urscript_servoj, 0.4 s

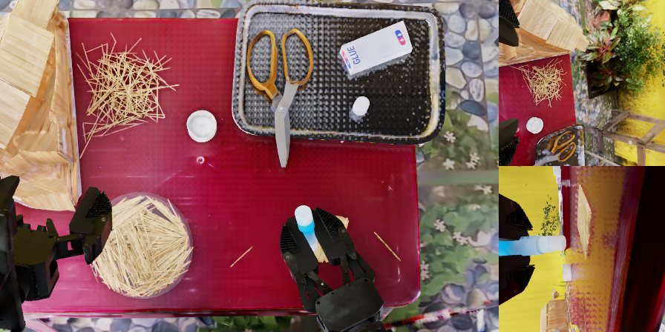R joints -50 -40 131 -98 139 43 68, 338 -71 74, 88 39 -28, -41 91 0, 15. L joints 21 16 18 -160 46 81 17, 367 226 236, 78 -13 -61, -16 -99 1, 82. Camera 175 4 1108, 23 0 -97, -1 -100 0
servoj([-0.8706, -0.7036, 2.2849, -1.7070, 2.4343, 0.7476, 1.1857]) # right
rq_move(207) # right
servoj([0.3673, 0.2769, 0.3212, -2.7989, 0.8108, 1.4050, 0.2927]) # left
rq_move(0) # left

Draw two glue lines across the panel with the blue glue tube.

servoj([-0.8692, -0.7281, 2.2951, -1.7100, 2.4483, 0.7644, 1.1790]) # right
rq_move(254) # right
